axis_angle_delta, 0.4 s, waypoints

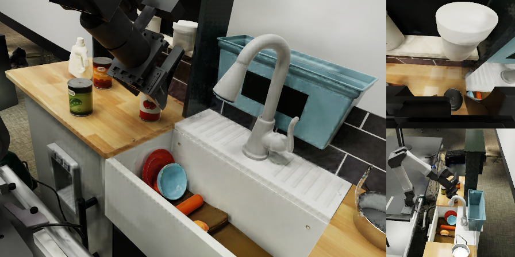R 324 60 188, 73 2 -68, 4 -100 1, 71. Camera -26 -315 442, 69 50 -52, 65 -74 15

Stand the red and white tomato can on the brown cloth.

position: 0.5 -0.6 0.1; rotation: 0.06 -0.57 -0.82 3.4; gripper: 7.0
